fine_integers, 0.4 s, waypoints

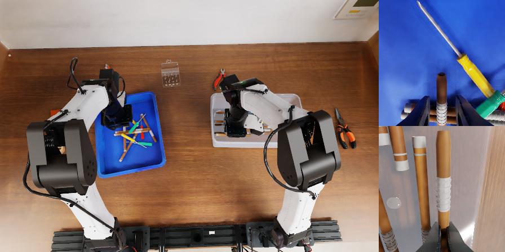R 330 -135 29, -17 2 -99, -98 4 17, 7. L 381 257 29, -1 -1 -100, 11 -99 0, 23. Camera 67 30 794, 37 -2 -93, -3 -100 1
33048,-13467,2929,20892,-21871,-1943,672,38108,25717,2862,31310,1762,-187,2345

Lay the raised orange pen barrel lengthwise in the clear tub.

32770,-13569,2707,20817,-21809,-1891,44,37742,25634,2328,31326,1760,-264,2254
